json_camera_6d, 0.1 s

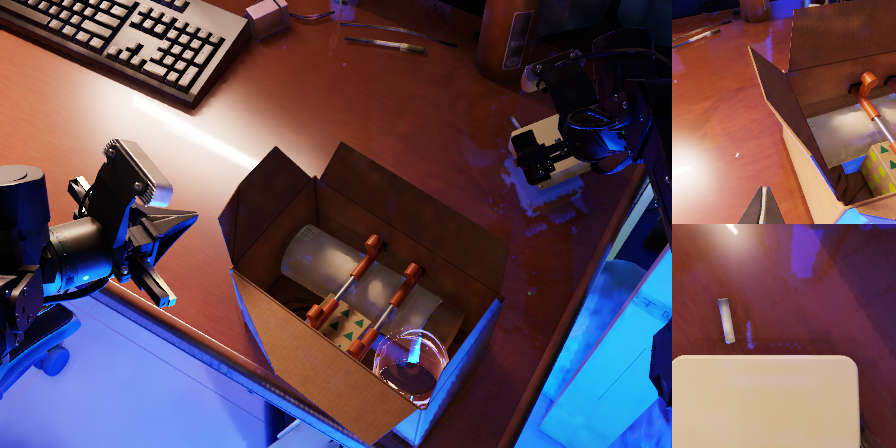R 267 -93 1031, -20 7 98, 91 -36 22, 78. L -150 -4 830, 72 -26 65, 62 66 -42, 0. Camera 874, -2 -52 -86
{"right": {"position": [0.267, -0.093, 1.031], "rotation": [-0.364, -0.931, -0.008, 0.908, -0.357, 0.217], "gripper": 0.078}, "left": {"position": [-0.150, -0.004, 0.830], "rotation": [0.319, -0.704, -0.635, 0.621, 0.661, -0.421], "gripper": 0.000}}

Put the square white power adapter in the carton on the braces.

{"right": {"position": [0.267, -0.100, 1.023], "rotation": [-0.365, -0.931, -0.028, 0.908, -0.363, 0.209], "gripper": 0.038}, "left": {"position": [-0.149, -0.006, 0.828], "rotation": [0.319, -0.697, -0.642, 0.616, 0.667, -0.419], "gripper": 0.000}}
